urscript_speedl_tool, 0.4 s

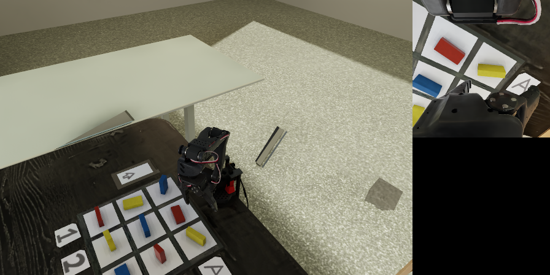R -34 592 441, -6 99 -16, 89 -2 -46, 72. Camera 703, 0 64 77, 100 0 0

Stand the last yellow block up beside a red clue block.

halt
